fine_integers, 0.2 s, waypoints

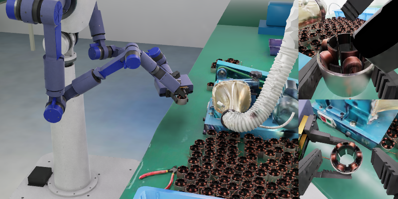R 508 -132 174, 60 38 -71, 53 -85 0, 51. L 517 -120 133, 41 -89 -21, -91 -42 -1, 40. Base. Camera 670 -1733 842, -16 90 -40, 98 18 0
50834,-13217,17412,-26142,-7581,-10893,5099,51654,-12026,13332,17099,-10976,13839,3981,0,0,0

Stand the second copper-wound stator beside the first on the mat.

49663,-16032,19745,-26147,-7506,-10791,5074,51654,-12027,13332,17099,-10976,13839,0,-2,0,-3
